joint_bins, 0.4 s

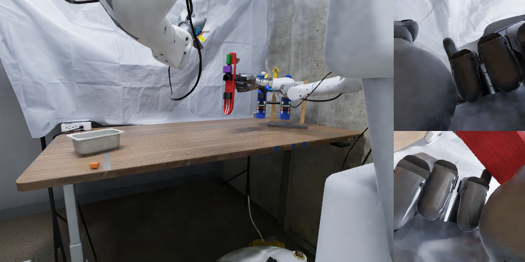R joints -32 -33 -26 -68 26 33 40, 565 -54 265, -29 91 -28, -95 -30 3, 49, tips -75 -136 221, -74 -198 222, -31 -144 124, -10 -148 122, 4 -150 111. L joints 87 62 -6 -134 58 12 42, 459 169 410, 89 -38 -26, 26 -5 96, 34, tips -53 139 227, -50 183 227, -23 143 133, -3 147 129, 11 154 117. Camera -321 512 228, 90 -39 -20, -40 -92 0

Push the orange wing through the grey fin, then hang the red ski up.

108 118 135 84 136 79 94 10 128 128 128 128 128 128 128 128 128 128 128 128 128 128 128 134 115 123 132 105 131 122 98 128 128 128 128 128 128 128 128 128 128 128 128 128 128 128
